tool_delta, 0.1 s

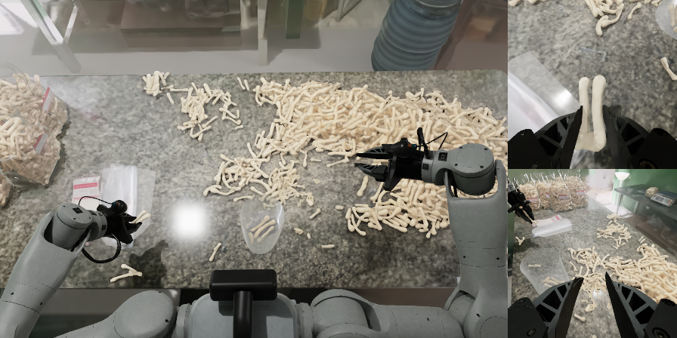R 255 824 422, -75 54 38, 45 0 89, 32. L -383 1043 330, 33 89 33, 72 0 -70, 26. Camera 1195, -2 90 44, 100 2 0

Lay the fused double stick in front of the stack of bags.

R500500500500500500501 L488499500500500501498
